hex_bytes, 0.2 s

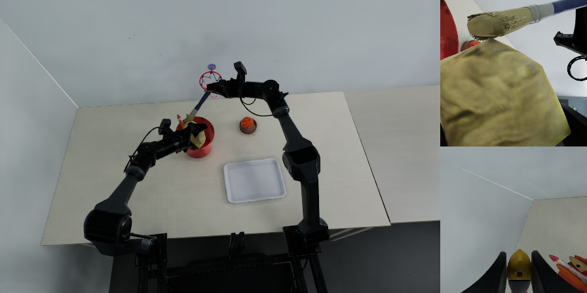R -44 732 639, -93 24 29, 34 87 37, 20. L -95 806 483, 69 42 59, 45 -89 10, 85. Camera 1071, -2 88 47, 100 2 0

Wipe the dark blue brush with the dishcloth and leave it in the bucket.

800800800800800800E5A8278017FF8008008004B9
